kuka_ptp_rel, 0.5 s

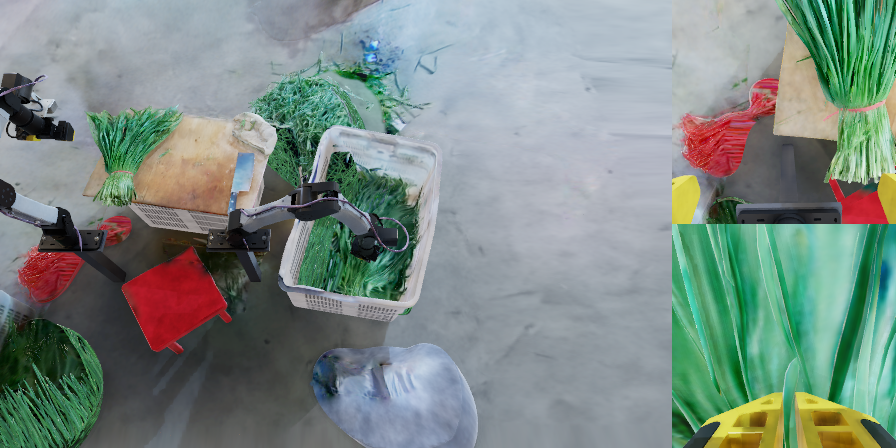R joints -90 148 93 -34 0 -64, -3 -715 -142, 0 -1 -100, -44 -90 1, 5. L joints -1 76 86 -86 0 0, 243 277 252, 24 0 -97, -1 -100 0, 93. Camera -618 -603 1333, 46 0 -89, -1 -100 0

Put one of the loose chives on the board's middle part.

R: PTP_REL {A1 -0.13, A2 -9.24, A3 -0.23, A4 -9.06, A5 0.28, A6 -0.13}
R: GRIP(3.2)
L: PTP_REL {A1 0.00, A2 0.06, A3 0.00, A4 0.02, A5 0.00, A6 0.00}
L: GRIP(94.4)
